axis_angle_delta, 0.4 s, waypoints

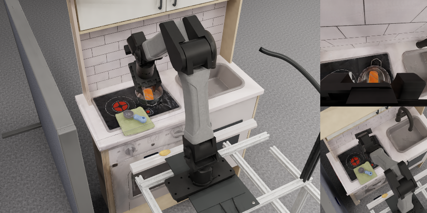R 403 -24 37, 51 -19 -84, -17 -98 12, 41. Camera -495 382 847, 66 -34 -67, -45 -90 1

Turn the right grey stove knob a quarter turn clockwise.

position: -1.8 -0.3 6.2; rotation: 0.76 -0.39 0.52 3.2; gripper: 4.1
